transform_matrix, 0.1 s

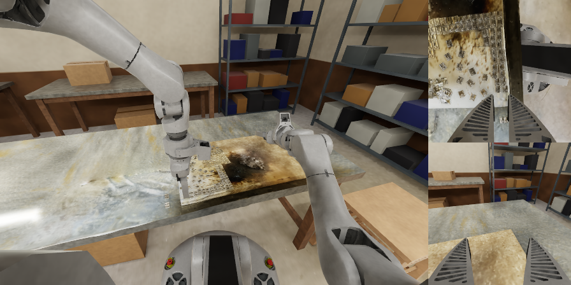R 519 -248 112, 91 -2 -42, -1 -100 2, 119. L 196 131 52, 1 0 -100, -98 -20 -1, 29. Base. Camera -235 24 547, 84 0 -55, 0 -100 0
right matrix: 0.425 -0.014 0.905 0.519 0.009 -1.000 -0.020 -0.248 0.905 0.017 -0.425 0.112; gripper: 0.119
left matrix: 0.202 -0.979 0.007 0.196 -0.979 -0.202 0.000 0.131 0.001 -0.007 -1.000 0.052; gripper: 0.029
base: 0.000 0.000 0.000

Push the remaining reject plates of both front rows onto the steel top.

left matrix: 0.202 -0.979 0.007 0.195 -0.979 -0.202 -0.001 0.126 0.002 -0.007 -1.000 0.051; gripper: 0.030
base: 0.000 0.000 0.001
